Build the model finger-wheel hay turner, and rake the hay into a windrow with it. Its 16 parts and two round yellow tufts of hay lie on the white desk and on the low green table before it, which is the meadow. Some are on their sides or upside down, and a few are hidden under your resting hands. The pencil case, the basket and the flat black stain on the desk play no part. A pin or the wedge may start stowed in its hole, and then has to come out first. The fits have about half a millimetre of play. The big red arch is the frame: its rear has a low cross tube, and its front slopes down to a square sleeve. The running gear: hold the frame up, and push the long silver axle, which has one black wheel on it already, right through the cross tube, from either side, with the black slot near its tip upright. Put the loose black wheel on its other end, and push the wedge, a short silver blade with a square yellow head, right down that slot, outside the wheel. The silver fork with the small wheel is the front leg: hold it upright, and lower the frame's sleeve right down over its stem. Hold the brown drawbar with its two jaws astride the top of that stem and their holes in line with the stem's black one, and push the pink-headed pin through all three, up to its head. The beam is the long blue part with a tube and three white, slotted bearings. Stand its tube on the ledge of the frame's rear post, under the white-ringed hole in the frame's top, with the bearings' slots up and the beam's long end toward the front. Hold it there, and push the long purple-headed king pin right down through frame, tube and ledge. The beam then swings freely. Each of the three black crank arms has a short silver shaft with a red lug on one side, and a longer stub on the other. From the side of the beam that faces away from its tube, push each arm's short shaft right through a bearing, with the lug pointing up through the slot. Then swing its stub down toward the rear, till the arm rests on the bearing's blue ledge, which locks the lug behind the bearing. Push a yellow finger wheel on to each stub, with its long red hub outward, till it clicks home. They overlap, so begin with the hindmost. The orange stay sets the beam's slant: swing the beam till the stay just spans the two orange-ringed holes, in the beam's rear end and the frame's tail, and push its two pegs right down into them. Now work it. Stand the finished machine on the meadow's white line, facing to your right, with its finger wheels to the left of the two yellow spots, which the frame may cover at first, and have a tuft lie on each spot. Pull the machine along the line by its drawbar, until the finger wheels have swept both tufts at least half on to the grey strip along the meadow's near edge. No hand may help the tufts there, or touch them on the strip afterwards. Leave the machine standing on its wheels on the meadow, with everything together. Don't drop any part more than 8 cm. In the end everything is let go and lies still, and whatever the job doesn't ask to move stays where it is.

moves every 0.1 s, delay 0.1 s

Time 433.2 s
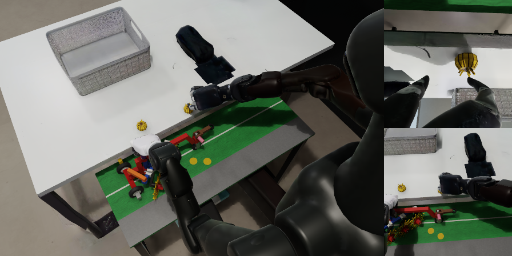C557 R500710416461570559417501444055e593657392 L463722369500600500449499586016e502706298

hold
L499500500500500500519
L499500500500500500519
L499500500500500500513
L499498500
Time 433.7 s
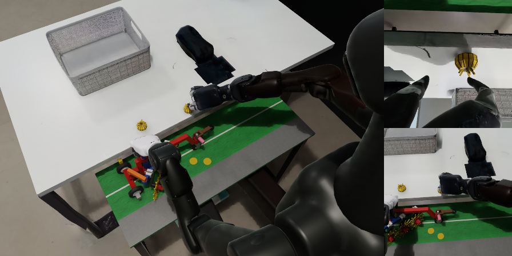C557 R500710416461570559417500444055e593657392 L462723369500600500449500586024e502706298

L499498500
hold
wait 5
L500487500
L500475500
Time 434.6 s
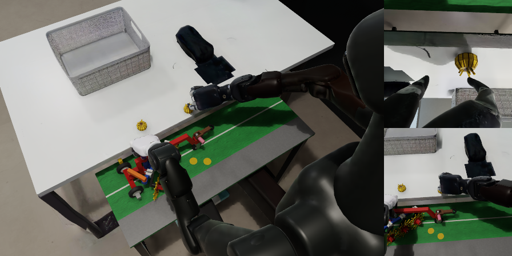C557 R500710416461570559417500444055e593657392 L462723368500600500449500586024e501706298

L499466505501507509500
L499463511502514517500
L502474512501518521511
L503483512501520522511
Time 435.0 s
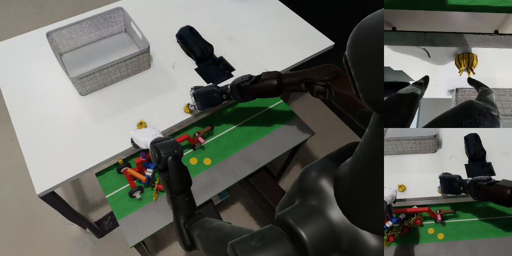C557 R500710416461570559417500444055e593657392 L462711370486599501459493591027e496704299

L504491511500521523516e469494478
L502496509499520523513e464491475
L499501508499520523515
L499503510500520523512
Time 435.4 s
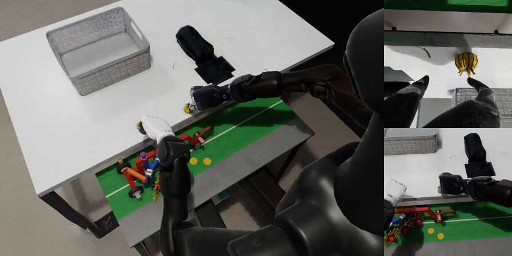C557 R500710416461570559417500444055e593657392 L464705377454588515496482598045e485701291

L500507510499520523512e470486482
L499509510498519522509e466481484
L494509512498519524506
L493507516500520524500
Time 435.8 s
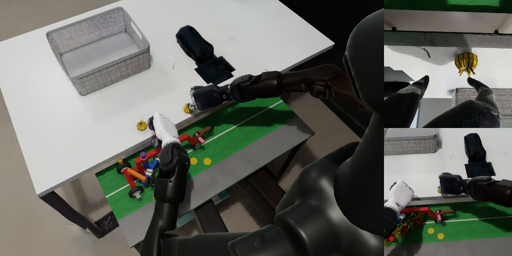C557 R500710416461570559417500444055e593657392 L465708381437573528526485595053e476697286

L489511519500520522500e473477500
L484515520499519522500e474475505
L477513518499511516500
L477512517500505508500
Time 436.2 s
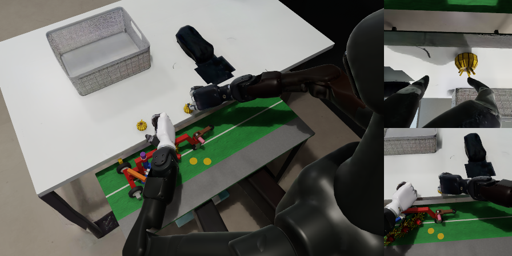C557 R500710416461570559417500444055e593657392 L459714389429551548555498584054e467689286

L486507510500502503500
L496502504
L502499503
L502499502
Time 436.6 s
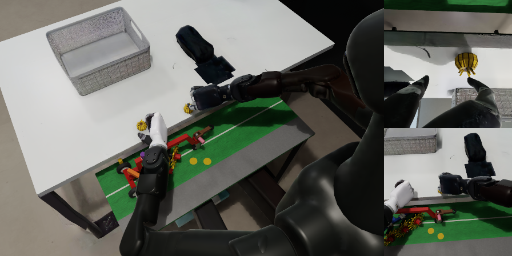C557 R500710416461570559417500444055e593657392 L455715391428549548555499583054e466687288

L502499502
L502500501
L502500501
hold
hold
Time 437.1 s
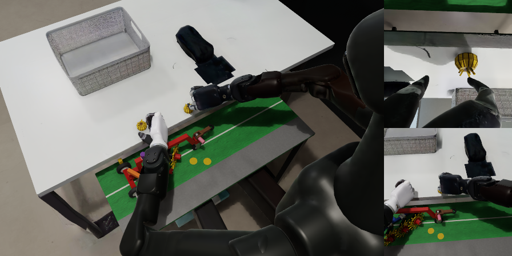C557 R500710416461570559417500444055e593657392 L456715392428549549556499583054e466687288

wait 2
L497502503
L493504506
L494503505
L494502504
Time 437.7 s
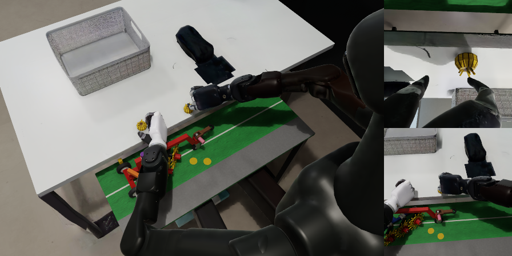C557 R500710416461570559417500444055e593657392 L454717393428550549556499583054e466687289

L495503505
L493503505
L496501503
L496501503
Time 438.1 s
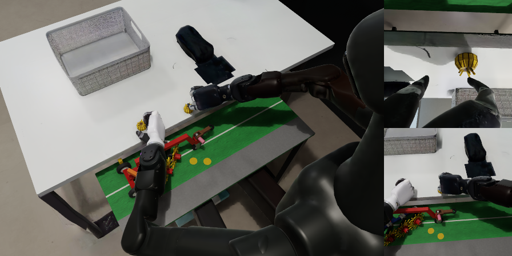C557 R500710416461570559417500444055e593657392 L453718395429550549556499583054e467687291

L495503503
L493503504
L495502503
L498500501501500501460
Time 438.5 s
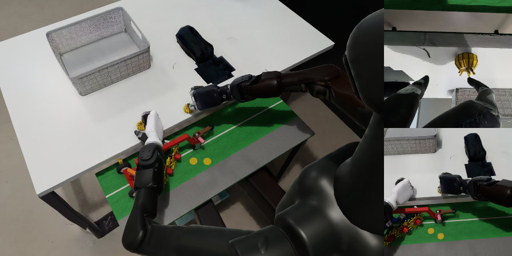C557 R500710416461570559417500444055e593657392 L451719396429550549556499583054e467687292

L500500500501500501460
L499500500500499500468
L499501500500499500469
L499501499500500500469
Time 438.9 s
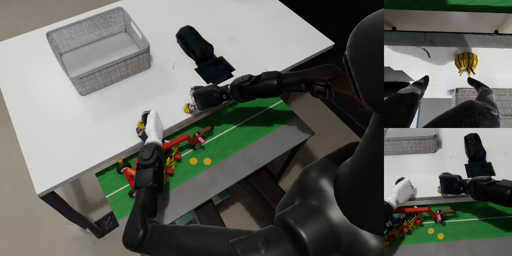C557 R500710416461570559417500444055e593657392 L451718396428549550556499583035e467687293

L498501499500500500469
L499500499
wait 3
L500492500
L500485500
L499481500
L498479500
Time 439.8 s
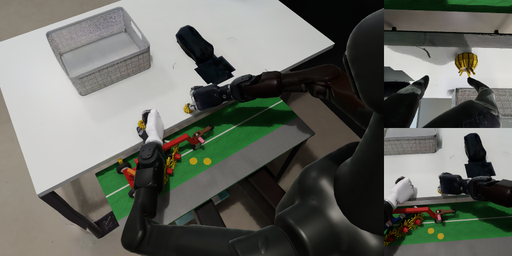C557 R500710416461570559417500444055e593657392 L452716396429549550557499582035e466686292

L498485501
L498493501
hold
hold
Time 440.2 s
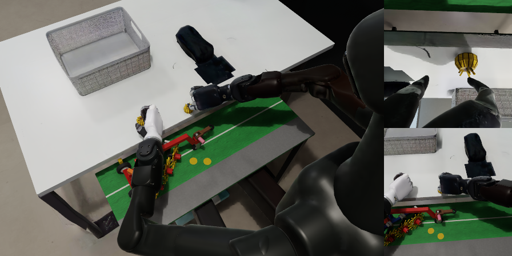C557 R500710416461570559417500444055e593657392 L451711396428549550557498582035e465684292

hold
L498490490
L498482481500501500490
L502471468500504501490
L506469457498506501490e472472458
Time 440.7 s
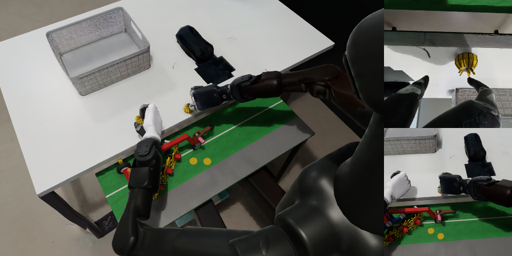C557 R500710416461570559417500444056e593657392 L452705392429548552558498581035e461681287

L519473452497510502490e472468455
L528479451497512503490
L542499460497513501490
L550517468496514500490
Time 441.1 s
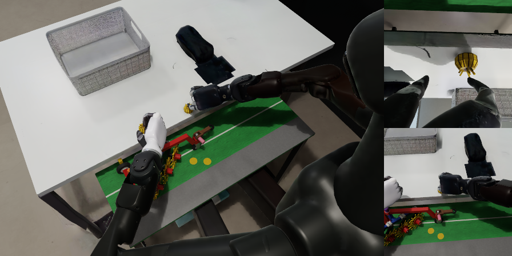C557 R500710416461570559417500444056e593657392 L460694376436548560568500573035e453672273

L552535480496513499490e504507493
L550544490497512499490e508514502
L544551500497510499490
L542554506498509498490
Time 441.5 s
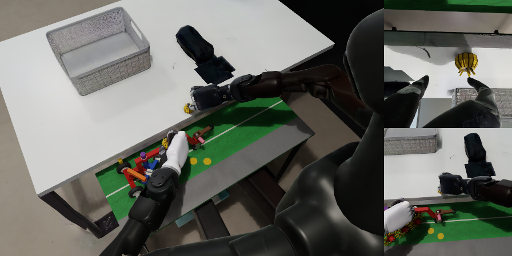C557 R500710416461570559417500444056e593657392 L478706369446550567579504561035e455676269

L536557510498506498490
L532559513498505497490
L528556514499504497490
L523552514499504499490
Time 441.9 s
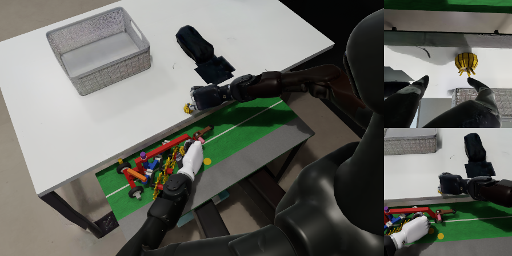C557 R500710416461570559417500444056e593657392 L491727374453552571584503554035e464687276

L519543511499503499490
L516536509
L511527504
L507523500
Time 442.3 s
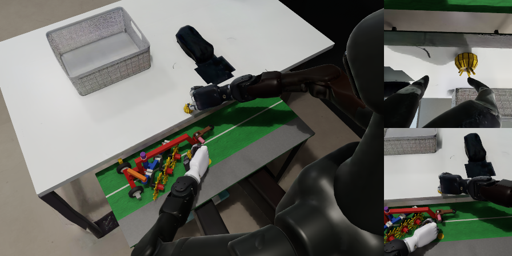C557 R500710416461570559417500444056e593657392 L496743379455553572586503551035e473695281

L504514498
L502507498
L503502499
L504501499
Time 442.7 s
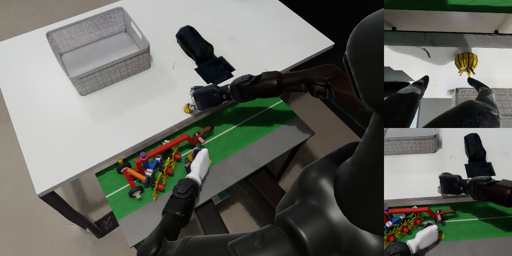C557 R500710416461570559417500444056e593657392 L497747379455553572586503552035e475697283

L504500499
L504501499
L503501499
L502501499
hold
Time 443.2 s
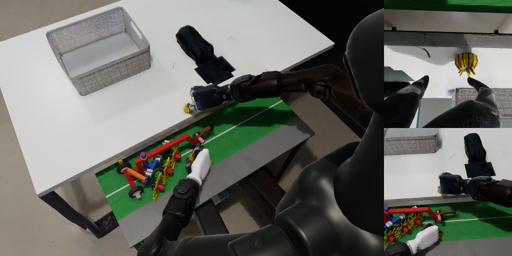C557 R500710416461570559417500444056e593657392 L497748379455553572586503551035e476697283

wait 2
L500503500
L500505499
L500506498
L500506498
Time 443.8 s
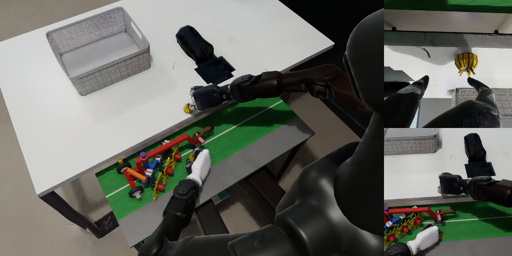C557 R500710416461570559417500444056e593657392 L498748379456553572586503551035e476697283

L500507499
L500506499
L500503499e506505496
Le505504496
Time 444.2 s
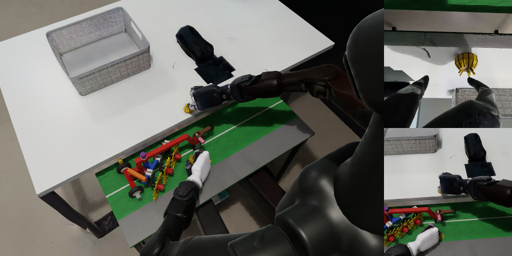C557 R500710416461570559417500444056e593657392 L498750378456553573586503550035e477698283

hold
hold
L499500500499500500526
L499500500499500500526
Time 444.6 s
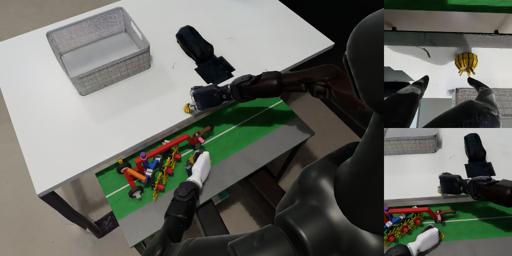C557 R500710416461570559417500444056e593657392 L498751378456553572586503550035e478699282

L499500500500500500519
L499500501500500500506
hold
hold
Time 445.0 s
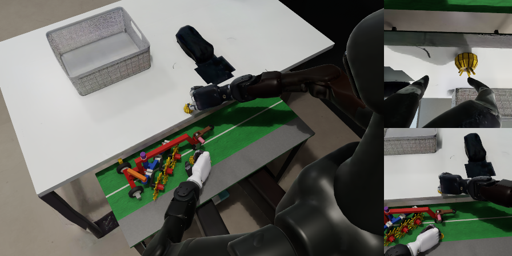C557 R500710416461570559417500444056e592657391 L498751378456553572586503550050e478699282

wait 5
R496503492
R491506485
R487510484500498500500
R486514486
R489511491
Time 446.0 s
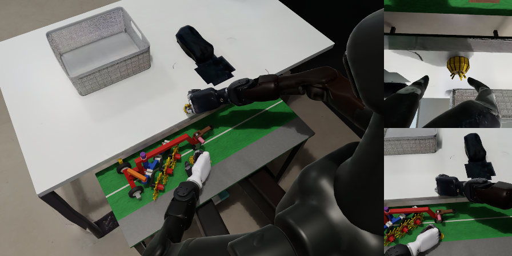C557 R497712414461570560417501444056e590658390 L498751378456553572586503550050e478699282

R492510496
R493508500
R495508503
R495506502
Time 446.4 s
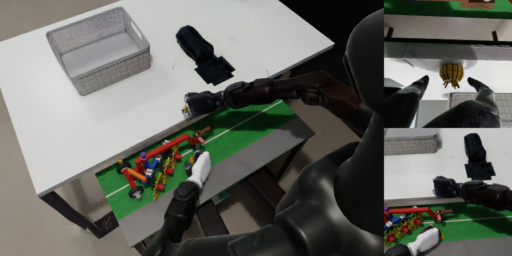C557 R495715414460570559417501444056e586660388 L498751378456553572586503550050e478699282

R496506501
R496506501
R496507502
R497505500499500500460
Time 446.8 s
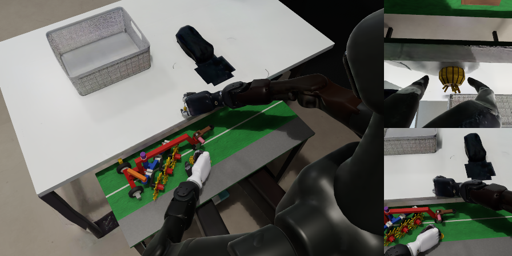C557 R494717415460570559417500444056e584661386 L498751378456553572586503550050e478699282

R497503498499500500460
R498501497500499500467
R499501498500499500473
R500501498500500500473
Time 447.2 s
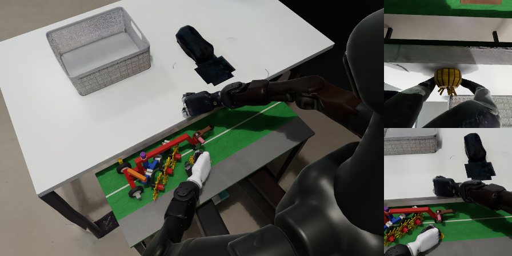C557 R493718415460570559417500444032e582661385 L498751378456553572586503550050e478699282

R500501499500500500473
R500501500
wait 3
R500493499
R500485499
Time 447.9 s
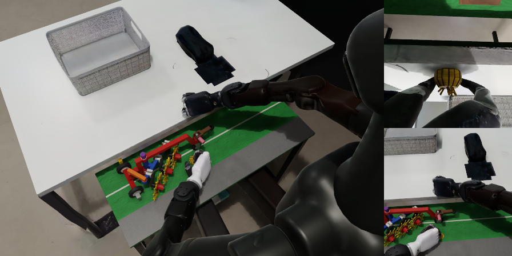C557 R493718415460570559417500444032e583661385 L498751378456553572586503550050e478699282

R501480501
R502476506
R503484508
R502492507
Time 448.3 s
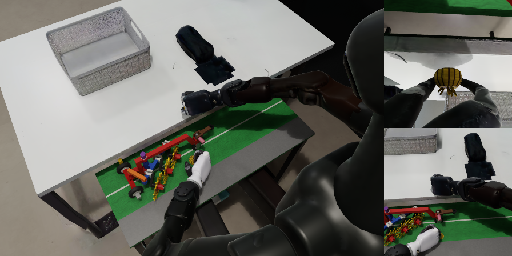C557 R492712413459570558418500443032e584659387 L498751378456553572586503550050e478699282

R502497505
R501498503
R501498503
R501498503
R501498503
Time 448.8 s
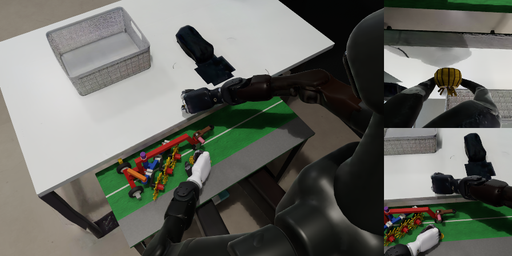C557 R493712414460570559418500443032e585658388 L498751378456553572586503550050e478699282

R501499502
hold
hold
hold
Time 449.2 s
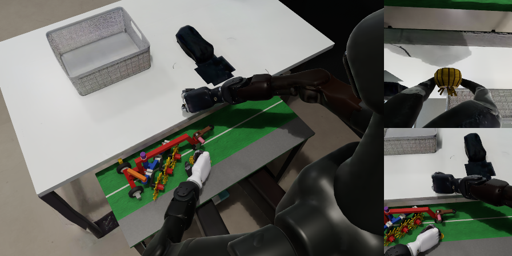C557 R493711415460570559418500443032e585658388 L498751378456553572586503550050e478699281

hold
L500487500
L500474500
L498457487503497494500
L496448475505494488500
L489453463506490480500
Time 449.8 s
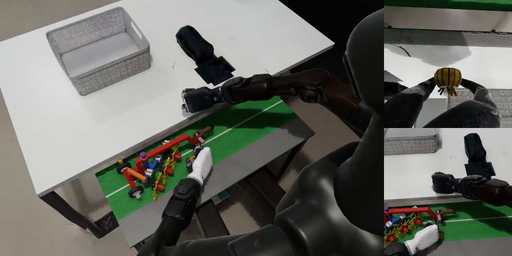C557 R493711415460570559418500443032e585658388 L498735375459554573584492553050e473696274

L484462457505488475500
R505502490500499500490 L477470460506487474500
R511504479500498500490 L474474465507487474500
R520507465500495500490 L471480470506486474500e515501455
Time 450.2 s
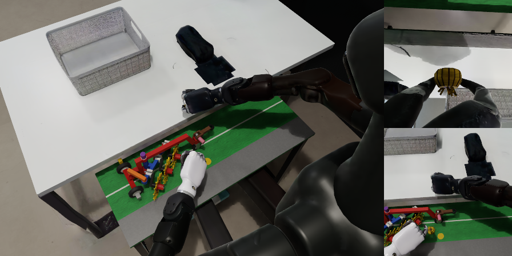C557 R493711412459570559418500443032e587658389 L492722362468562572568462563050e471693258

R528511458500494499490e531506508 L469483472506486474500e520504459
R532515453500492499490e532508506 L468486475506486473500
R532514452500491499490 L468488477506486473500
R531519451499489499490 L466488481506486474500e517503479
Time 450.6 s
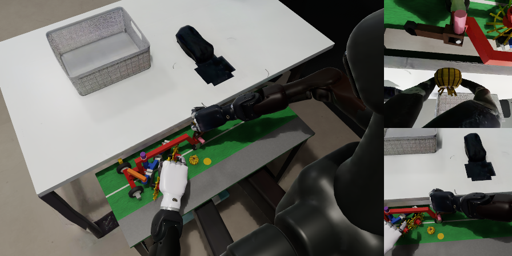C557 R502714394454570555424502435032e596660391 L480715353480566573534435568050e476693244

R530523451498488499490 L463489483506486475500e518505483
R524535459498486499490 L463491487507486474500
R518545465498484500490 L463493489507487473500
R508551485498488499490 L461492493507487474500
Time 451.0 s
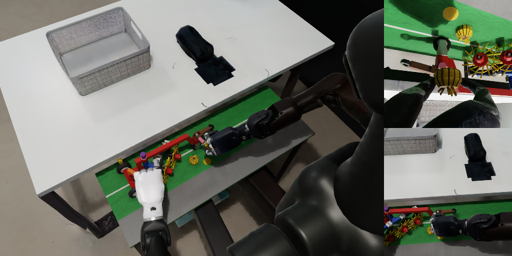C557 R512724377444570545439502421032e603666390 L465709347492564576493423564050e480694239

R499551500498492499490 L460492496506487475500
R492541505498495500490 L459492502506487474500
R491533504498496500490 L457491507507487474500
R493526499 L459489516507489478500e500512528
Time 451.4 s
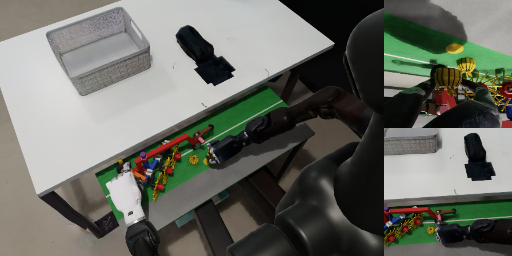C557 R512742379440571536448500414032e600674384 L447707346503557582448431550050e482696242

R496522495 L463490521505490482500e498511533
R497513492e497513488 L479492515504494490500
R498506492e500509493 L493494507502498498500
R501504494 L500499502
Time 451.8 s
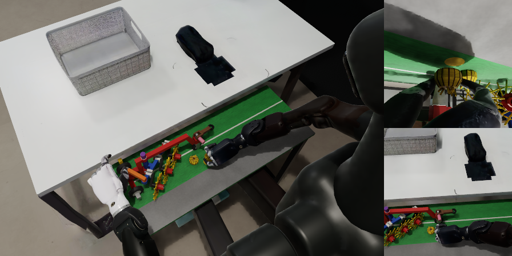C557 R511747379439571536449500414032e597678380 L438704351504552585434438541051e481699249

R501503496
R501502497
R500501498
hold
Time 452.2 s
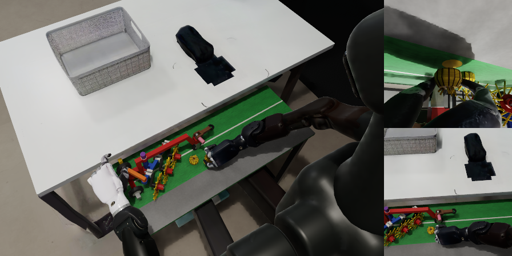C557 R511747378439571536449500414032e597679379 L438703352504552585433438541051e481699250

hold
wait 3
R500503500
R500506500
R499505499
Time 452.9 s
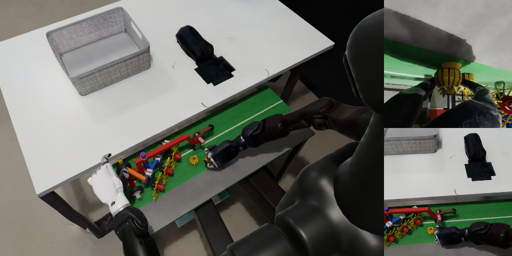C557 R512749378440572535449500414032e597679379 L438704352504552585433438541051e481699250

R499505498
R499506498
R499505499
R499502499
